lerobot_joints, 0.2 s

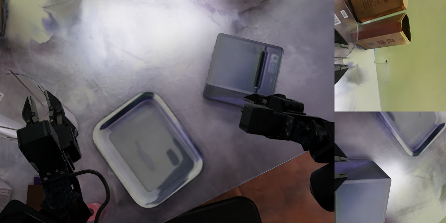R joints 21 -39 18 -143 30 57 44, 336 -199 136, 52 31 -80, 81 -46 36, 18. L joints 12 19 -7 -153 41 65 49, 414 201 294, 92 12 -37, 9 -99 -9, 24. Camera 206 25 1006, 19 -5 -98, -26 -97 0
{"right_j1.pos": 21.4, "right_j2.pos": -39.1, "right_j3.pos": 17.6, "right_j4.pos": -143.4, "right_j5.pos": 29.8, "right_j6.pos": 57.3, "right_j7.pos": 44.2, "right_grip.pos": 17, "left_j1.pos": 11.9, "left_j2.pos": 19.0, "left_j3.pos": -6.8, "left_j4.pos": -153.0, "left_j5.pos": 41.4, "left_j6.pos": 64.6, "left_j7.pos": 49.2, "left_grip.pos": 22}

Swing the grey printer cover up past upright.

{"right_j1.pos": 19.9, "right_j2.pos": -38.5, "right_j3.pos": 18.0, "right_j4.pos": -140.5, "right_j5.pos": 29.0, "right_j6.pos": 55.6, "right_j7.pos": 43.7, "right_grip.pos": 17, "left_j1.pos": 11.9, "left_j2.pos": 19.0, "left_j3.pos": -6.8, "left_j4.pos": -153.0, "left_j5.pos": 41.4, "left_j6.pos": 64.6, "left_j7.pos": 49.2, "left_grip.pos": 22}
